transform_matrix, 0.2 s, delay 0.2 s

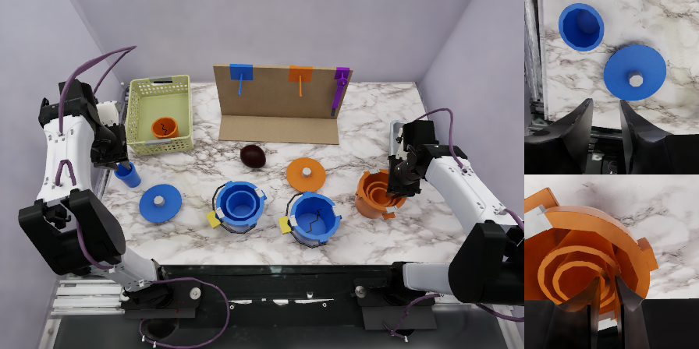R 252 -327 102, 30 -10 -95, -21 -98 4, 15. L 305 412 181, 32 7 -94, 20 -98 0, 29. Camera -109 44 852, 49 -1 -87, -1 -100 0
right matrix: 0.929 -0.211 0.303 0.252 -0.189 -0.977 -0.100 -0.327 0.317 0.036 -0.948 0.102; gripper: 0.015
left matrix: 0.926 0.196 0.323 0.305 0.184 -0.981 0.067 0.412 0.330 -0.003 -0.944 0.181; gripper: 0.029

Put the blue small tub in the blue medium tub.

right matrix: 0.936 -0.166 0.311 0.253 -0.146 -0.985 -0.086 -0.315 0.321 0.035 -0.947 0.136; gripper: 0.014
left matrix: 0.881 0.358 0.310 0.350 0.337 -0.934 0.121 0.429 0.333 -0.002 -0.943 0.130; gripper: 0.028
